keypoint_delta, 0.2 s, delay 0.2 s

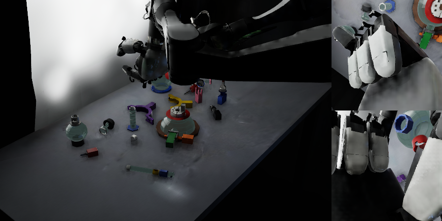R 31 582 1416, 2 72 69, 99 -9 6, 41, tips 43 107 69, 46 40 75, 27 74 5, 40 74 -9, 51 73 -27. L -119 495 1111, -95 30 8, 29 95 -10, 27, tips 35 -99 69, 35 -46 70, 12 -75 5, 24 -76 -10, 38 -77 -26. Camera 737, 0 51 86, 100 0 0

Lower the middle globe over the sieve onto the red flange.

R462531479497496504509497499t500499500i500501500 L500500500502505500499494501t500501500i500499500
